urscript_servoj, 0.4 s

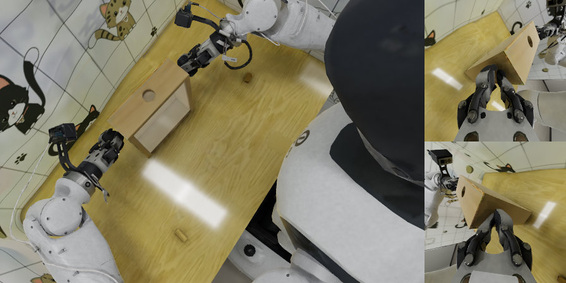R joints -63 -57 69 -104 -9 7 58, 467 -69 234, 41 80 -44, 41 -60 -69, 0. L joints 42 -44 -49 -76 -14 -31 -61, 490 171 232, 19 -87 -46, -61 -47 64, 0. Camera 181 196 1023, 13 -19 -97, -81 -58 0
servoj([-1.0968, -0.9960, 1.2076, -1.8166, -0.1531, 0.1299, 1.0058]) # right
rq_move(255) # right
servoj([0.7330, -0.7638, -0.8510, -1.3183, -0.2473, -0.5357, -1.0708]) # left
rq_move(255) # left

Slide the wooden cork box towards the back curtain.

servoj([-0.9477, -1.0521, 1.1730, -1.6440, -0.1291, 0.0349, 1.0745]) # right
servoj([0.6838, -0.8255, -0.8501, -1.2826, -0.2344, -0.5035, -1.0600]) # left
